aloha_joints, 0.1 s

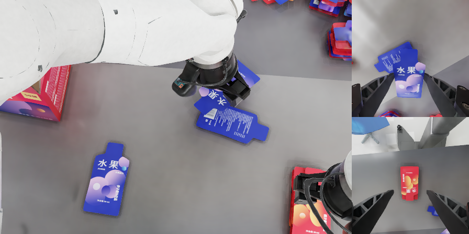R joints 5 -18 -16 -136 -13 -21 79, 260 -199 120, 0 -1 -100, 8 100 -1, 77. L joints -12 -83 43 -71 49 -47 -5, 474 -27 58, 6 -18 -98, 68 73 -9, 65. Camera 98 28 787, 39 3 -92, 9 -100 0
[-0.212, -1.450, 0.743, -1.243, 0.853, -0.812, -0.096, 0.79, 0.084, -0.315, -0.283, -2.370, -0.223, -0.373, 1.385, 0.93]

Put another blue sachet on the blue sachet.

[-0.322, -1.289, 0.773, -1.596, 0.575, -0.607, -0.434, 0.73, 0.084, -0.315, -0.283, -2.370, -0.223, -0.373, 1.385, 0.94]
